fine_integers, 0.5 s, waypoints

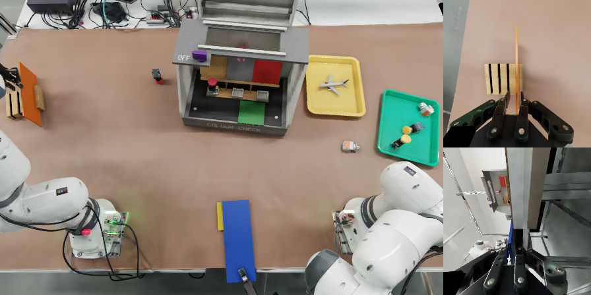R -210 -47 0, 88 47 6, 6 1 -100, 14. L 530 914 143, 1 1 -100, 33 -94 0, 26. Camera -88 16 1042, 35 1 -94, 0 -100 -1
-20950,-4735,-47,-13629,8000,-8810,1375,53028,91402,14323,-30909,-5294,-97,2584

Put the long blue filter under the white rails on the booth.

-20958,-4755,3225,-13653,8063,-8807,0,52938,91406,14313,-30964,-5281,-91,2585
